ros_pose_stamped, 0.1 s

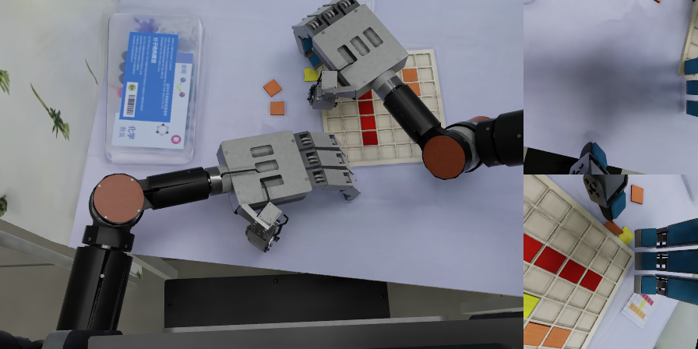R 521 -81 38, 6 1 -100, -100 3 -6, 27, tips -101 -66 136, -95 -105 132, -70 -121 128, -43 -137 125. L 270 -5 33, -12 15 -98, 70 -69 -19, 141, tips -105 37 147, -155 202 129, -125 219 128, -93 232 128. Camera 85 36 907, 28 -1 -96, -4 -100 0
right_pose: {position: {x: 0.5213, y: -0.0815, z: 0.0377}, orientation: {x: -0.697, y: 0.717, z: -0.017, w: 0.026}}
right_gripper: {position: 0.0274}
right_thumb: {thumb_x: -0.1010, thumb_y: -0.0656, thumb_z: 0.1359}
right_index: {index_x: -0.0950, index_y: -0.1051, index_z: 0.1317}
right_middle: {middle_x: -0.0696, middle_y: -0.1215, middle_z: 0.1284}
right_ring: {ring_x: -0.0434, ring_y: -0.1367, ring_z: 0.1245}
left_pose: {position: {x: 0.2702, y: -0.0054, z: 0.0328}, orientation: {x: -0.919, y: -0.383, z: 0.027, w: 0.091}}
left_gripper: {position: 0.1413}
left_thumb: {thumb_x: -0.1049, thumb_y: 0.0366, thumb_z: 0.1469}
left_index: {index_x: -0.1548, index_y: 0.2016, index_z: 0.1292}
left_middle: {middle_x: -0.1251, middle_y: 0.2188, middle_z: 0.1279}
left_ring: {ring_x: -0.0933, ring_y: 0.2323, ring_z: 0.1279}

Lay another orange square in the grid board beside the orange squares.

right_pose: {position: {x: 0.5191, y: -0.0813, z: 0.0377}, orientation: {x: -0.696, y: 0.718, z: -0.016, w: 0.019}}
right_gripper: {position: 0.0319}
right_thumb: {thumb_x: -0.1011, thumb_y: -0.0657, thumb_z: 0.1358}
right_index: {index_x: -0.0950, index_y: -0.1050, index_z: 0.1317}
right_middle: {middle_x: -0.0695, middle_y: -0.1214, middle_z: 0.1283}
right_ring: {ring_x: -0.0433, ring_y: -0.1366, ring_z: 0.1244}
left_pose: {position: {x: 0.2700, y: -0.0054, z: 0.0329}, orientation: {x: -0.919, y: -0.383, z: 0.027, w: 0.091}}
left_gripper: {position: 0.1419}
left_thumb: {thumb_x: -0.1049, thumb_y: 0.0368, thumb_z: 0.1469}
left_middle: {middle_x: -0.1252, middle_y: 0.2189, middle_z: 0.1279}
left_ring: {ring_x: -0.0935, ring_y: 0.2327, ring_z: 0.1278}
